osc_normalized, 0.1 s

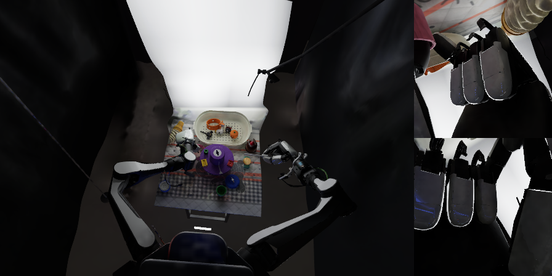R 454 -276 110, 16 98 -13, -95 18 24, 13, tips 36 90 69, 38 51 74, 22 74 7, 37 72 -7, 50 71 -23. L 534 68 36, 31 -56 -77, 87 49 0, 2, tips 26 -84 74, 25 -55 75, 19 -76 9, 34 -74 0, 49 -77 -18. Camera -94 -8 1162, 52 1 -86, 4 -100 1

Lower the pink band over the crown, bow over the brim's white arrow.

[0.000, 0.000, 0.000, 0.000, 0.000, 0.000, 1.00, 0.000, 0.000, 0.000, 0.000, 0.000, 0.000, 0.000, 0.000, 0.000, 0.000, 0.000, 0.000, 0.000, 0.000, 0.000, 0.021, 0.069, 0.033, 0.024, 0.014, -0.107, 1.00, 0.000, 0.000, 0.000, 0.000, 0.000, 0.000, 0.000, 0.000, 0.000, 0.000, 0.000, 0.000, 0.000, 0.000, 0.000]
